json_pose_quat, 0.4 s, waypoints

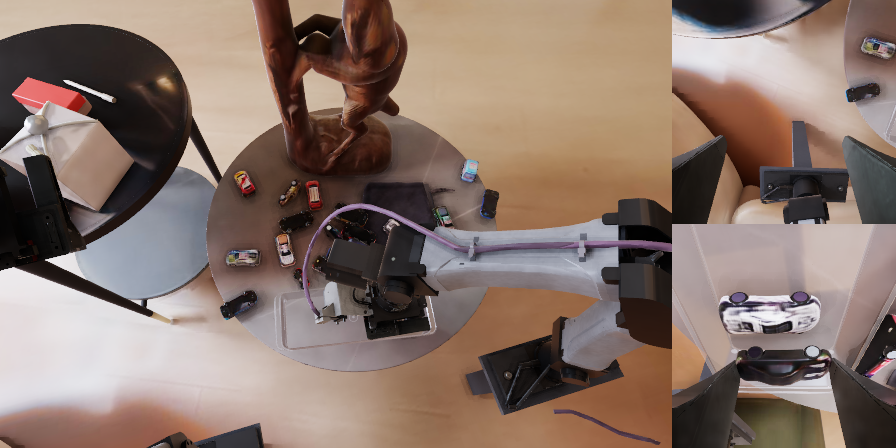R 153 -93 39, -1 -2 -100, 99 -12 -1, 66. L 274 359 319, 49 2 -87, 1 -100 -1, 87. Camera 20 75 738, 42 -11 -90, -27 -96 0
{"right": {"position": [0.153, -0.093, 0.039], "rotation": [0.005, 0.750, 0.661, -0.011], "gripper": 0.066}, "left": {"position": [0.274, 0.359, 0.319], "rotation": [0.008, -0.967, -0.004, -0.256], "gripper": 0.087}}

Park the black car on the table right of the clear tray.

{"right": {"position": [0.171, -0.104, 0.095], "rotation": [0.007, 0.738, 0.675, -0.006], "gripper": 0.026}}
